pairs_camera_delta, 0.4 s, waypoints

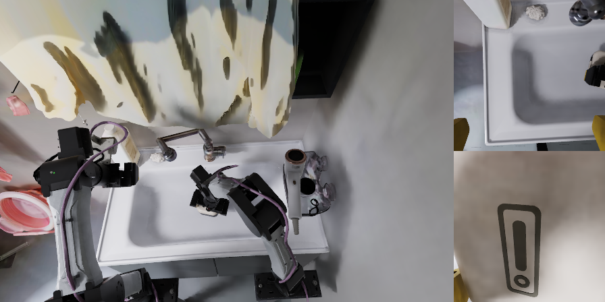R -73 226 1060, -17 50 85, 96 27 3, 88. L -318 68 753, 0 10 100, 100 -4 0, 94. Camera 985, -1 -54 -84

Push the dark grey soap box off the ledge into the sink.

R: position x=-13 y=+43 z=+51 rotation rx=+0.2 ry=-4.8 rz=-2.8 grip=-16 | L: position x=+0 y=+0 z=+0
